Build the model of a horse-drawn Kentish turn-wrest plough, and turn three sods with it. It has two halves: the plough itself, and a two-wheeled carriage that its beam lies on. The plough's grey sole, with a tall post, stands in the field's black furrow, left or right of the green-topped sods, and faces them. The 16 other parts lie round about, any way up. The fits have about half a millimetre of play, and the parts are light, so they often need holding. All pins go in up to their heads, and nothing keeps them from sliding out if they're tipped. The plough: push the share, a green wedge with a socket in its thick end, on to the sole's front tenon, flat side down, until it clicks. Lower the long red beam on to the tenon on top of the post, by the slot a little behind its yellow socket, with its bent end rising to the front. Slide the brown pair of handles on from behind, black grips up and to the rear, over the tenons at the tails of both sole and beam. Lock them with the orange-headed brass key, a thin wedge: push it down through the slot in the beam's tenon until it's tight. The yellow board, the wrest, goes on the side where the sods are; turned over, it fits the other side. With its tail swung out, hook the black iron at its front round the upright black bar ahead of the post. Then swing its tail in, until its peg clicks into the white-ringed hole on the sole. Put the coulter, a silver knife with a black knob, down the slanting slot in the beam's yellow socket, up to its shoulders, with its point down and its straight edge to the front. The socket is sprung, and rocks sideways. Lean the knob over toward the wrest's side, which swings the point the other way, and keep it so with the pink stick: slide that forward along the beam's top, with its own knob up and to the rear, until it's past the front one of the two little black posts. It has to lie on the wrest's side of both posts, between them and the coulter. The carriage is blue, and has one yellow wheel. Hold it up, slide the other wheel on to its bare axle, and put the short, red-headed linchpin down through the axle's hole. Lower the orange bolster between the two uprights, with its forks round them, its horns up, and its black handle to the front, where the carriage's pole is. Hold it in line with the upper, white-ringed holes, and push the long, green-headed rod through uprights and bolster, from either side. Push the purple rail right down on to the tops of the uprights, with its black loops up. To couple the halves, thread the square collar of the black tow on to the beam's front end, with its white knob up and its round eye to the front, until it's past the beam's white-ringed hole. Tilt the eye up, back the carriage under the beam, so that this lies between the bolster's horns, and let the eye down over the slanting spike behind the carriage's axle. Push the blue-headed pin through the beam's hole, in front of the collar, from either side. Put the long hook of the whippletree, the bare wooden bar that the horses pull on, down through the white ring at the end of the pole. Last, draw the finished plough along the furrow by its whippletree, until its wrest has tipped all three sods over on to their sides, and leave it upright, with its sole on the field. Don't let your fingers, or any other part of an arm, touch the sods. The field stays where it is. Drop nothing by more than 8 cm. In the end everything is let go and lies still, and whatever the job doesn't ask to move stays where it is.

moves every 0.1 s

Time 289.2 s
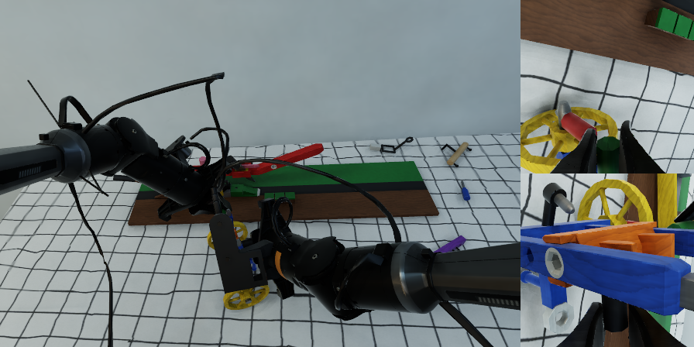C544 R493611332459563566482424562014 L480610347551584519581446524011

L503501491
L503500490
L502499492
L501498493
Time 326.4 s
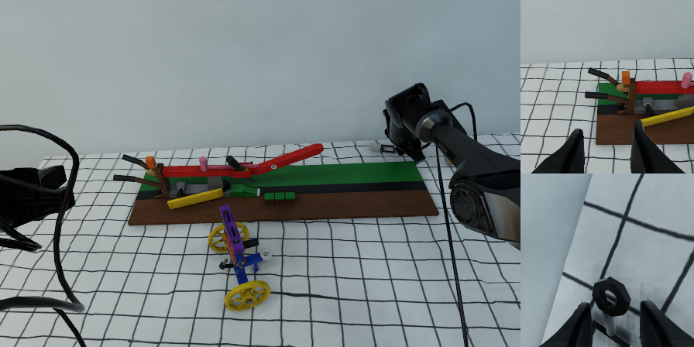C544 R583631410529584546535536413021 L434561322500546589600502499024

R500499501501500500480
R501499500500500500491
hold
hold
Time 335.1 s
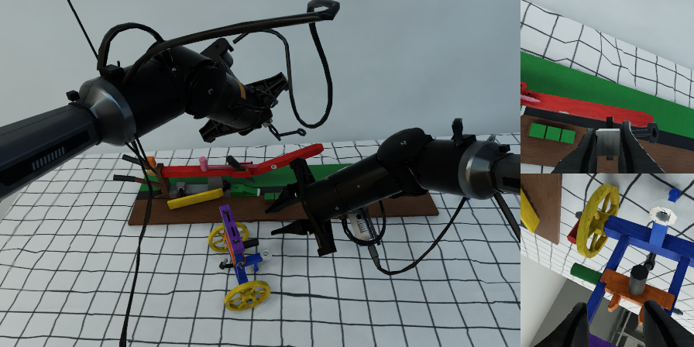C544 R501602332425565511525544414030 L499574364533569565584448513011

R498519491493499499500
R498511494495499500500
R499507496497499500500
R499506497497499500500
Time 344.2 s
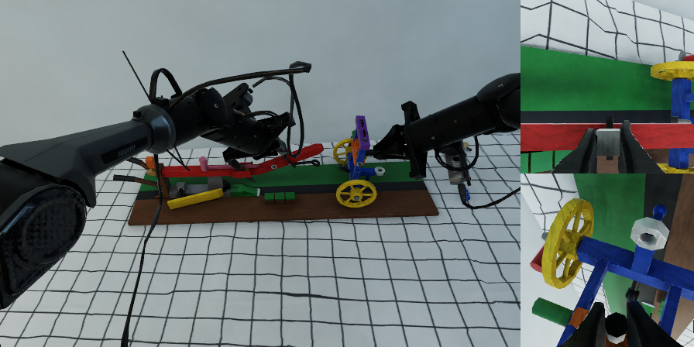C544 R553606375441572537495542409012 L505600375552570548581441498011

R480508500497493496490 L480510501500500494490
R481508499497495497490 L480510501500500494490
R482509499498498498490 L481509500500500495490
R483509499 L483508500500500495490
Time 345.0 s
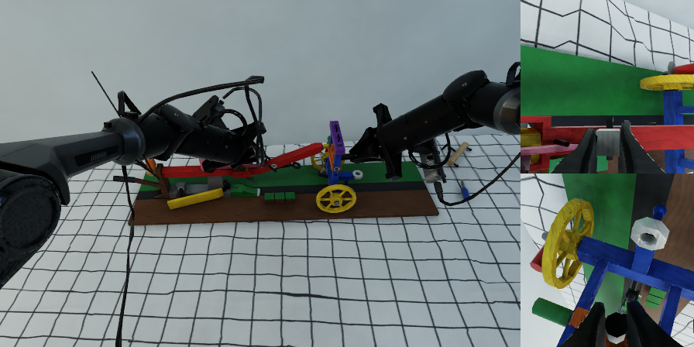C544 R542607374440574531502540408012 L496604376557565549576435498011

R499507503 L502501497
R500506503 L502501497
R500506503 L502501497
R500506503 L501501498
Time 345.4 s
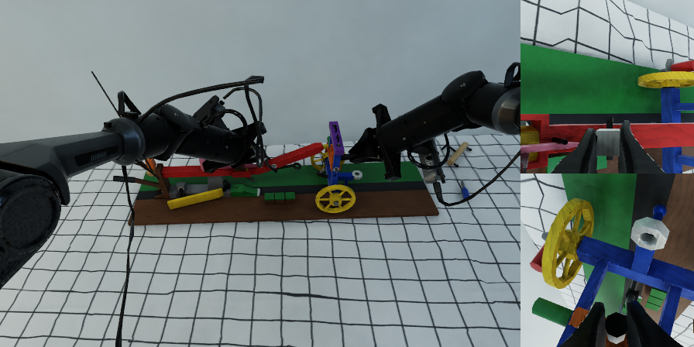C544 R542607374441574531502540408012 L496604376558565548576435498011

R500505502
R500503501
hold
hold
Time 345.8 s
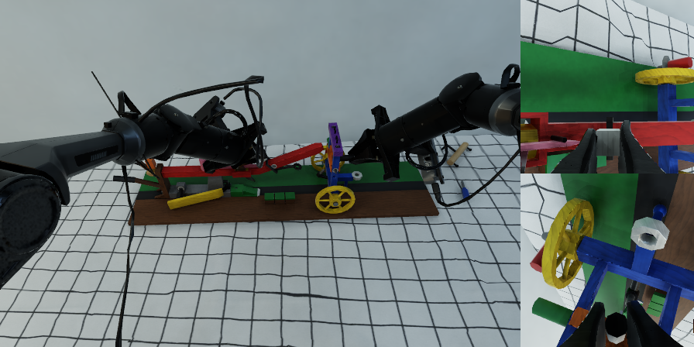C544 R542608375442575531501540408012 L496604375558566548575434498011

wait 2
R496501502499499500490
R491502504499498500490
R486502503
R484501500
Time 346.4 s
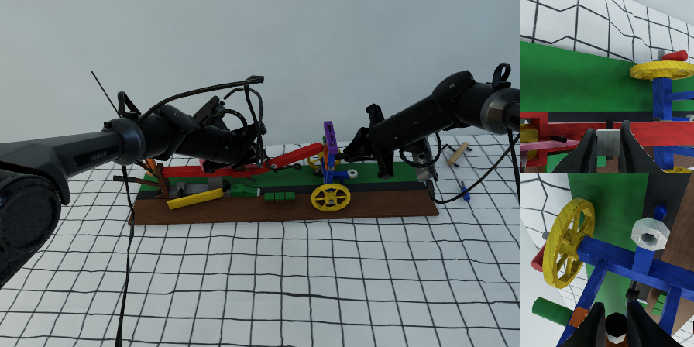C544 R540608376442575531502540408012 L496604375558566548575434498011

R483501498
R482501498
R483501499
R483501500
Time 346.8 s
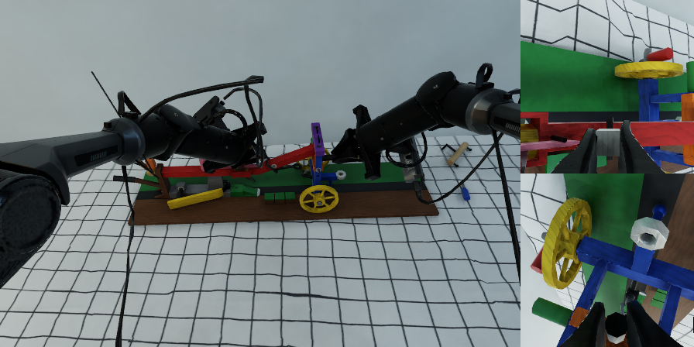C544 R533608376441575530503539408012 L496604375558566548575434498011

R484501500
R484501500500500501490
R490501501
R495501501
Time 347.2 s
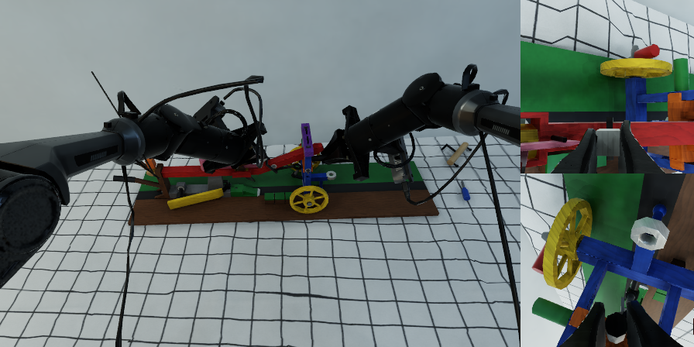C544 R529608376441575530503539408012 L496604375558566548575434498011

hold
hold
hold
L504499500500499504490
L507498500500498508490
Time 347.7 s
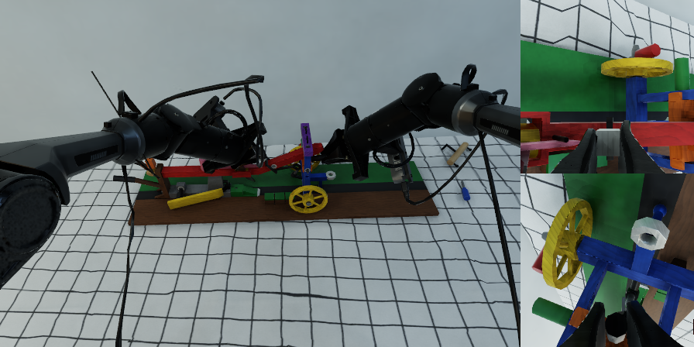C544 R529608376441575530503539408012 L496604375557567548577436499011

L508496501500497511490
L509495501501497512490
L508496501501498512490
L507497501501498512490
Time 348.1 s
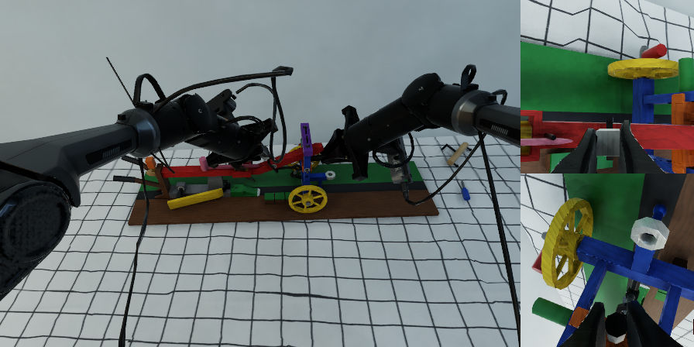C544 R529608376441575530503539408012 L498602375546574549584446501011

L506499501500499513490
L505503501500500514490
L504505500500500514490
L503506500500500513490
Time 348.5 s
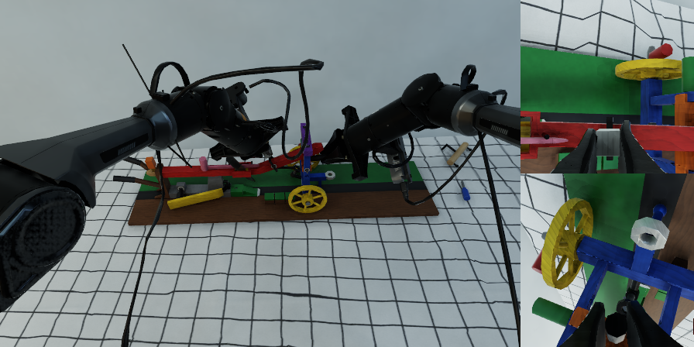C544 R529608376441575530502539408012 L499601376535579550591459501011

L502506500499500509490
L501507501499500506490
L500507501499500503490
L500507501
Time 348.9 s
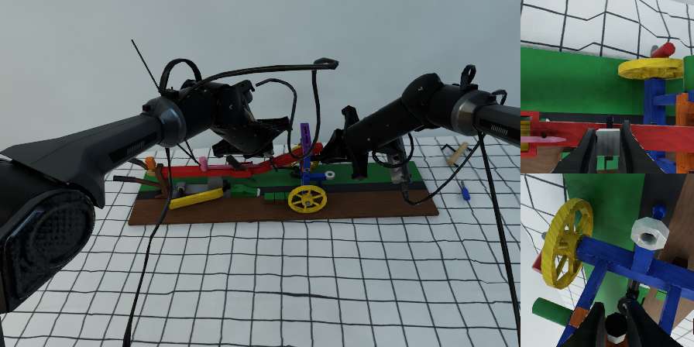C544 R529608376441575530502539408012 L499601376532581550593463502011

L500507501
L500507500
L500506500
L501502500
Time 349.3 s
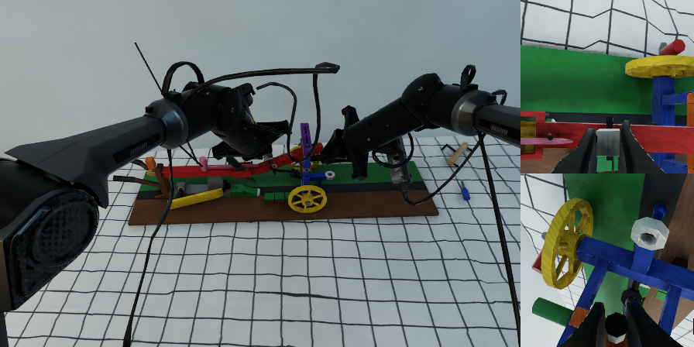C544 R529608376441575530502539408012 L499603376530582549594465501011

hold
L502500500
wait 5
L499500501
L497502502
L497502502
L497501502
L497501501
L497501501
L497501501
L496501501
L497501501
L498501501
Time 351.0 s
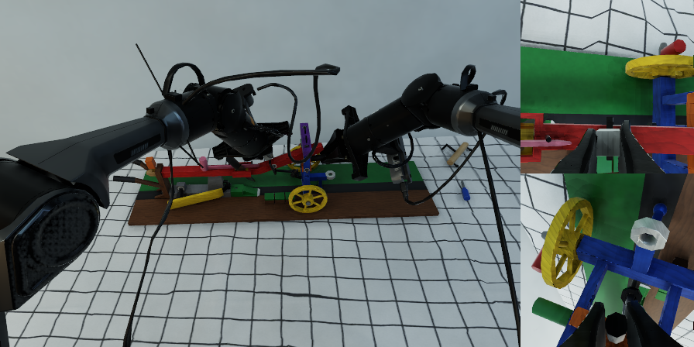C544 R529609376441575530502539408012 L499603376530582549594465501011

L498501500
L498501500
hold
hold
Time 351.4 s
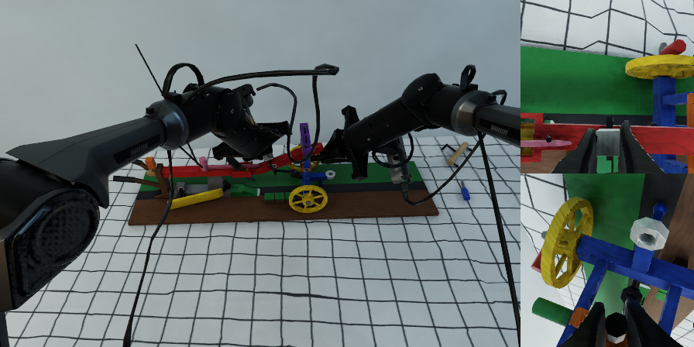C544 R529609376441575530502539408012 L499603376531582549593464501011

hold
L498500500
L497500500
L497499500
L496499500
L496499500
L497499500
